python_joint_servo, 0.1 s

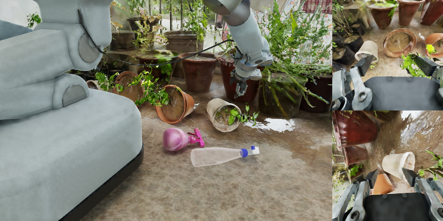R joints -85 24 25 83 127 -32 5, 420 -456 193, 57 35 -74, -55 -51 -66, 69. L joints 115 -72 -30 -123 -12 14 -2, 299 210 230, 81 -13 -58, -16 -99 0, 101. Camera -751 -741 588, 82 43 -39, 47 -88 0
right.servo_j([-1.482, 0.412, 0.433, 1.446, 2.224, -0.554, 0.094])
right.gripper.move(0.069)
left.servo_j([2.012, -1.265, -0.515, -2.154, -0.202, 0.247, -0.037])
left.gripper.move(0.101)

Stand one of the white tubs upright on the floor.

right.servo_j([-1.535, 0.395, 0.435, 1.419, 2.216, -0.575, 0.024])
right.gripper.move(0.070)
